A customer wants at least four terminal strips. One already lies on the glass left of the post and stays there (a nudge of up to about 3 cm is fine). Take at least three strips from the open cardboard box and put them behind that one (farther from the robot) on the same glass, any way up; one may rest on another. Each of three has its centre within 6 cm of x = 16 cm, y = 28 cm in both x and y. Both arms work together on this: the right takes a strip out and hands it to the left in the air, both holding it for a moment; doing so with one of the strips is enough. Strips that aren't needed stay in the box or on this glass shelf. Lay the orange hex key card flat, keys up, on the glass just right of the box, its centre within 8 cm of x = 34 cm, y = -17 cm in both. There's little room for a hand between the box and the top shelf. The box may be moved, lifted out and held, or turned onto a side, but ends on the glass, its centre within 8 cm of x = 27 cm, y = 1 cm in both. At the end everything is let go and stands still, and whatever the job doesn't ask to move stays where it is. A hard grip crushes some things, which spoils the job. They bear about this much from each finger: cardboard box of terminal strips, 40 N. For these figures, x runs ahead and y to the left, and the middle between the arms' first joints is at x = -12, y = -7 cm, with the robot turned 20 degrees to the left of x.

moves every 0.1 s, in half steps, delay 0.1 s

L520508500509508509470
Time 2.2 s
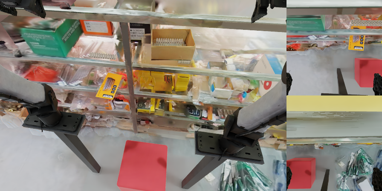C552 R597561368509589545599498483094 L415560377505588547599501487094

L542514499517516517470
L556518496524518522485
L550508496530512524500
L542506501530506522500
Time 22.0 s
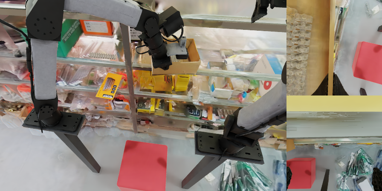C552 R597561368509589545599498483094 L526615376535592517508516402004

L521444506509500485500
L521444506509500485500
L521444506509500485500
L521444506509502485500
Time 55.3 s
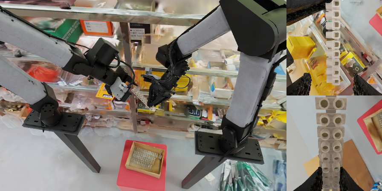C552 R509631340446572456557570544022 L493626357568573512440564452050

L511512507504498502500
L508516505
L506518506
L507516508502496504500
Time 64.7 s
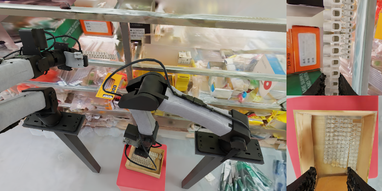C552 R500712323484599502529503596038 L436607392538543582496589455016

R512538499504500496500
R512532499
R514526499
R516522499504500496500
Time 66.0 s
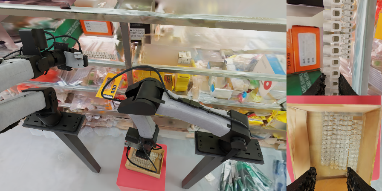C552 R501717323486599504529501596038 L436607393538543582496589455016

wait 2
R527510492495502484500 L500494520508496499490
R557520484490502471500 L497486540516494499490
R561522481490502469500 L495484542516494499490
R590528473487504459500 L492470553522488498490
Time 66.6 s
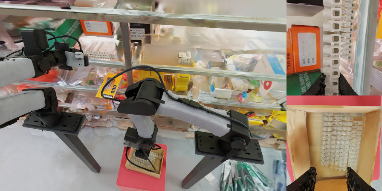C552 R503719322491600502530501595038 L435609396538542583496590456016

R608530468484506451500 L491456563530486498490
R610534468482506447500 L491464567528484498490
R606532468482506447500 L493474567524484498490
R604530468482506449500 L493480567522484498490
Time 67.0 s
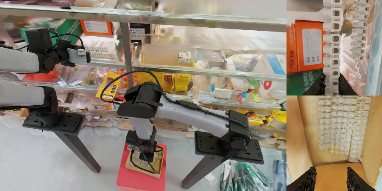C552 R512724320507600497531500595038 L435610403535538586497592460016

R606528468482508449500 L493480569522484496490
R588544473485506455500 L496482577520486496490
R573558478487506463500 L500484584516488497490
R545566487490504473500 L505480590514490497490
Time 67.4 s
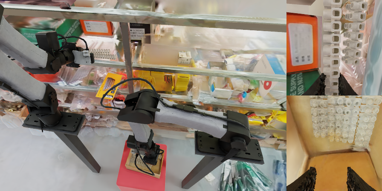C552 R518733318521597493533500594038 L435617411531540586499591458016

R531560492493504481500 L506478584512492497490
R529538492493504485500 L505478562510494497490
R535514491493504485500 L504486556506494498490
R541498489493504483500 L506494552502494498490
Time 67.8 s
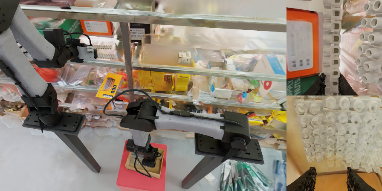C552 R517742318522597492533500594038 L435618420531539587499591459016

R539494489493502483500 L506498554500494498490
R539494489493502485500 L505494540502494498490
R539494489493502485500 L507494536502494498490
R541494489493502485500 L506496532502494498490
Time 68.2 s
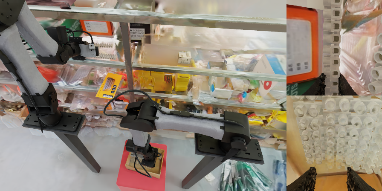C552 R517742318523597492534500594038 L435619424531540586499591458016

R539494489493502485500 L507494536502494498490
R529496490495502488500 L505490536504494498490
R518496495495502492500 L507488536504494498490
R506498498 L507492534504496498490
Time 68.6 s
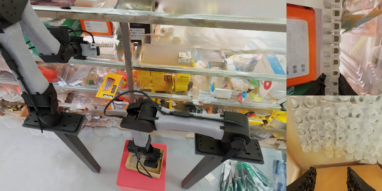C552 R522742316530595490534499594038 L436621428530541586499590457016

L506492532
R496500502 L506490526502496498490
R496500500 L506486522504496498490
L505486518504496498490
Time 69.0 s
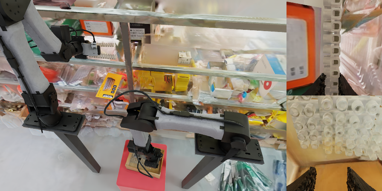C552 R522742317530595490534499594038 L436621430530541586499590457016

L505488516502496498490
L505488516502496498490
L505488516
L505492512
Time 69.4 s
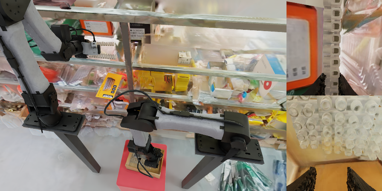C552 R522742317530595490534499594038 L437620431530539587500591459016

L502500506
L498504500
L498504500
L498504500
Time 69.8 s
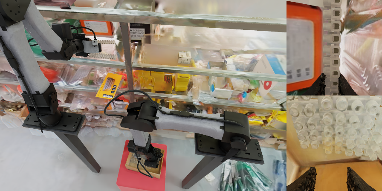C552 R522742316530595489534500594038 L437619432529539587501591459016

hold
L500504498
L500504498
hold
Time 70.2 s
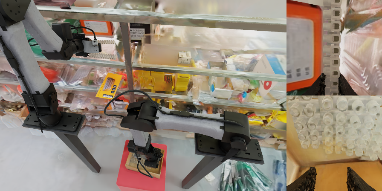C552 R522742316530595489534500594038 L437619432529540587501591458016

hold
hold
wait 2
R504510500 L486498497502500500514
R512520499 L474496496502502500511
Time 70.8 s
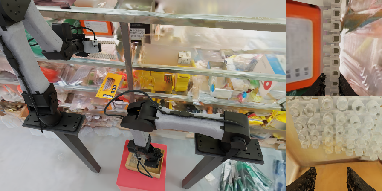C552 R522742316530595489534500594038 L437620432529540587501591458018

R508526501 L474496470500502500508
R506528502 L476496446
R498520504 L493496414494508502500
R494512504 L505488403494512502500
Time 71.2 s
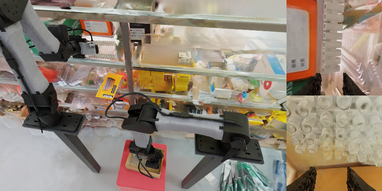C552 R523745316530595489534500594038 L433621426528542586503590456027

R496508504 L506486415494512502500
R494506506503500508500 L504494415488514501500
R492506507505500512500 L503502411484514501500
R481506511510500525500 L505500407482514501500
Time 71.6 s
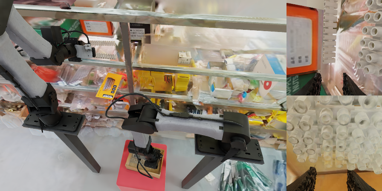C552 R522746316528595490534500594038 L433615415531543585501589455027

R467506515513500535500 L509500409482516501500
R459502517515500543500 L509510411480516502500
R442500522518500549500 L507522409476516502500
R438496525517500543500 L508534425476514502500
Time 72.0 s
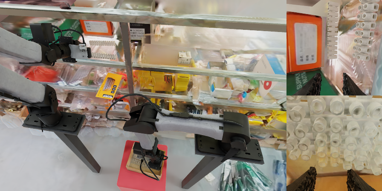C552 R524747316515599494534501594038 L434610406535544583499588453027

R444494522512500531500 L509534431476512502500
R451494520510500521500 L509534435478512500500
R455494517509500517500 L507524437482512501500
R459494517507500515500 L506518449488510501500
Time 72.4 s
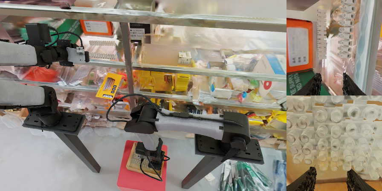C552 R522747317509600496534501594038 L434610399537550579497585447027

R459494517507500515500 L507516457490510501500
R461494517507500514500 L505512463492508501500
R461494515507500514500 L504506468496508500500
R461494515507500514500 L504500470498508500500
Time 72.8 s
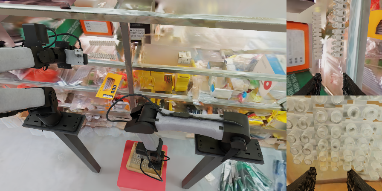C552 R522747317508600496534501594038 L434610395538552576496583445027

R463494515507500514500 L504496472500508500500
R465494515505500512500 L504496474500508500500
R471494512505500508500 L504498480500508500500
R479494508 L505502484498508500500
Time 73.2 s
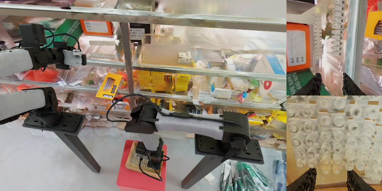C552 R520747318504600498534500594038 L434609393538552576496584445027

R483494507 L505502488500508500500
R482494505 L505500490500506500500
R484494505 L503498492502506500500
R488496503 L503498492502506500500
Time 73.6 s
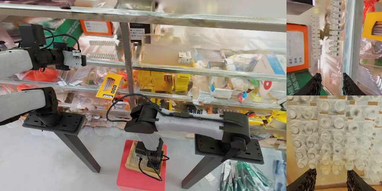C552 R519747318504600498534500594038 L434610392539553575495583444027

R492498503 L504496494
R496498502 L504498494
R496498502 L504500496
R496500502
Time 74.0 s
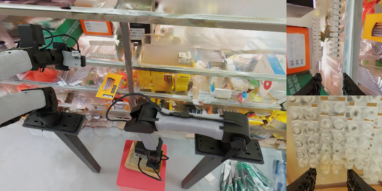C552 R519746318503600498534500594038 L435609391541552575494584445027

hold
hold
hold
R500500500500500500472 L500502500500500500523
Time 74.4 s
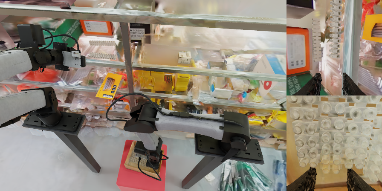C552 R518746318503600498534500594038 L435609391541552575494584445027

R500500500500500500472 L500502500500500500523
R502502502500500500485 L500502500500500500513
R502502500500500500490
R502502500500500500490
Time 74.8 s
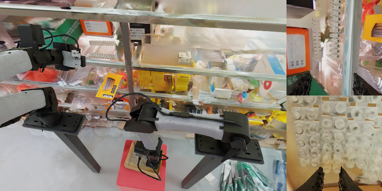C552 R518746318503600498534501594020 L435609391541552575494584445050

R502502500500500500490
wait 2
R514502495
R523502490
R521474492
R514446495502500504490
R514418495500500500490
R512408495
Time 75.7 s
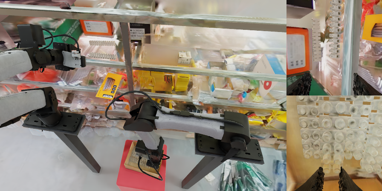C552 R518739318500600499534501594020 L435610391541552575494583445050

R515410493
R527414490492500495490
R531414488488502495490
R531414486484502495490
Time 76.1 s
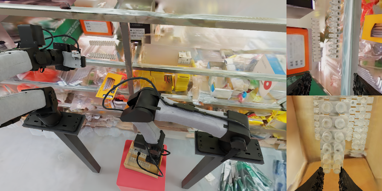C552 R516724319498600500535501594020 L435610391541552575494583445050

R535412485476504498490
R539412483470506500490
R545414481464506501490
R548414476460506499490 L521506486494506502500
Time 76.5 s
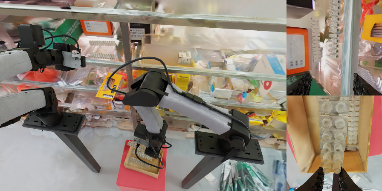C552 R514709323491599494540509591020 L435610391541552575494583445050

R550414470458506499490 L542514473488514503500
R548412466456508501490 L559522459482518505500
R547440458462502497490 L539526465482510505500
R547440456462502497490 L534526467480506506500
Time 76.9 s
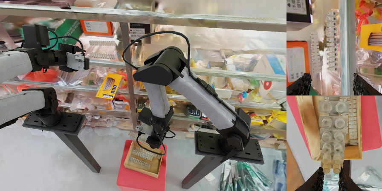C552 R515695326484597485546521586020 L443610387549554568485583445050

R547434456458504497490 L536526467480506506500
R547416458454508501490 L551524462480510506500
R541436461462506501490 L532518473482504503500
R537436455460506501490 L530514478486504505500
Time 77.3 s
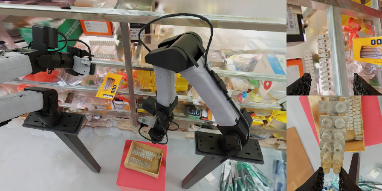C552 R516685329478595477550532580020 L452612382555558560478580444050

R536430449456506501490 L536510477488506505500
R534412451454510505490 L558508470490514505500
R533432455460508503490 L539506481490508503500
R530432452458506505490 L537504485490506505500
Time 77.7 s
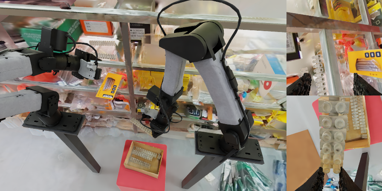C552 R516674331471591471553541574020 L460614376560561552471577443050

R528428446454506503490 L543502485492510505500
R523414454454510507490 L560498477494518502500
R510402467459514513490 L564494477496520502500
R502400472459514515490 L567490479498518502500
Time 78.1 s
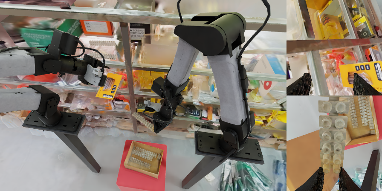C552 R517663331465586463556551566020 L467618370564566540461572442050

R500404472459512515490 L567488481500518502500
R500404472459512517490 L567490481500518502500
R500402470459512517490 L565492483500516500500
R498404470461512517490 L563490483500516500500
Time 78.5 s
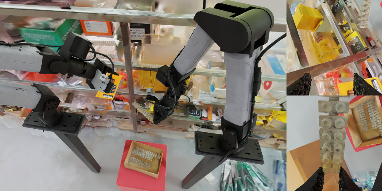C552 R516650334455580460556560557020 L477621363567570527450568447050

R498424468465508515490 L548486494502510498500
R498434468467506515490 L542486497502506500500
R500442470469504512490 L540484499502506500500
R498444476473504512490 L540488495500506500500
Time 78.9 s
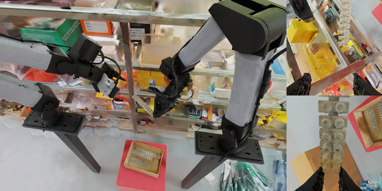C552 R515642335450575457556567550020 L482623359567572519444566450050

R494446480477504514490 L534490497500504500500
R494452478479504514490 L530492498500502500500
R496456476479504512490 L528490498500502500500
R496460478479504512490 L526488500500502500500
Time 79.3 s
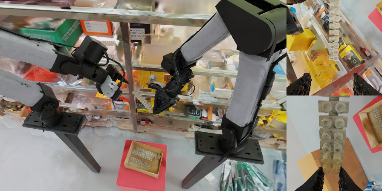C552 R514636336446572456555569547020 L485624357567573515440564452050

R496460480479504512490 L526488502
R497462482479504512490 L526490500500502500500
R496462480481502511490 L526490500
R496468478481502509490 L522488502
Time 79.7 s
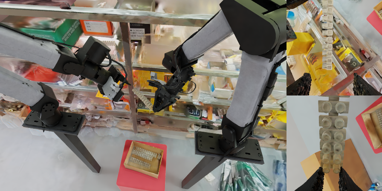C552 R514634337444570456554571545020 L486625356566574513439563452050

R496472476483500509490 L518486505
R496476476483500509490 L517486507
R498478476483500509490 L515486507
R498478478483500509490 L515486507
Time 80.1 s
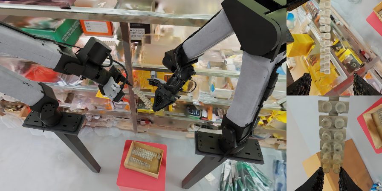C552 R514633337444570456554571544020 L487624356567573512439564453050

R498478478483500509490 L513490507
R498482480486500507490 L504496506
R499486484488500505490
R499492490492500503490
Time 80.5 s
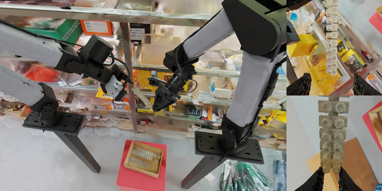C552 R514631335442566452552575541020 L489623357567573514440564452050

R500496494
hold
hold
hold
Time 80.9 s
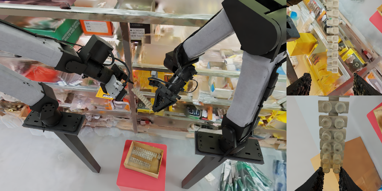C552 R513630334441564451551577539020 L489623357567573514440564452050

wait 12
L514510503
L527516508502502498500
L535520511
L531510516505498492500
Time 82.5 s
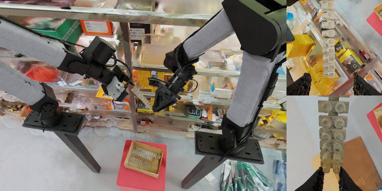C552 R513630334441564451551577539020 L490627356565575511437561452050

L531502518507498489500
L527500518505496492500
L523506514504496494500
L521506512502496496500
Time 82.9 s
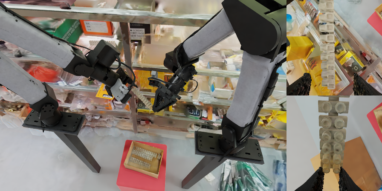C552 R513630334441564451551577539020 L493629357565575512437562453050

L519506513502496496500
L519508511502496496500
L517506511504496496500
L513502509504496494500
